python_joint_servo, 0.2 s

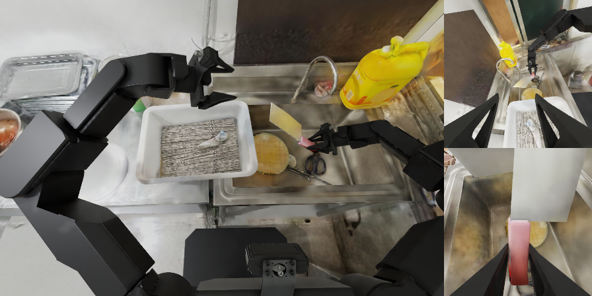R joints -91 55 115 -70 -60 57 -1, 476 -273 56, 14 72 -68, 98 -19 -1, 32. L joints 103 -44 -78 88 89 -42 -33, 458 67 409, 22 -90 -36, -93 -8 -37, 64. Camera 128 90 750, 43 -1 -90, -1 -100 1
right.servo_j([-1.582, 0.961, 2.002, -1.225, -1.052, 0.999, -0.024])
right.gripper.move(0.032)
left.servo_j([1.805, -0.760, -1.359, 1.535, 1.558, -0.736, -0.578])
left.gripper.move(0.064)

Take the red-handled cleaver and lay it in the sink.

right.servo_j([-1.538, 0.919, 2.024, -1.184, -1.024, 0.949, 0.001])
right.gripper.move(0.000)
left.servo_j([1.809, -0.762, -1.357, 1.542, 1.560, -0.747, -0.577])
left.gripper.move(0.065)
